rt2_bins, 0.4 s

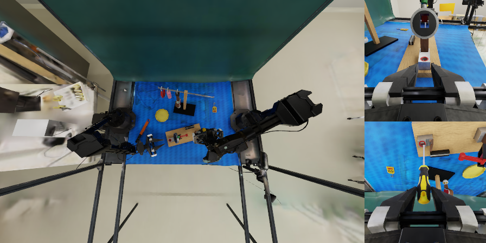R -90 -118 208, 44 9 -89, -18 98 1, 28. L -160 143 60, 27 -96 -10, -96 -28 0, 20. Camera -158 7 802, 20 0 -98, 1 -100 0

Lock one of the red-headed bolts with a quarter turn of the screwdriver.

0 128 128 128 128 128 128 197 128 128 128 128 128 128 177
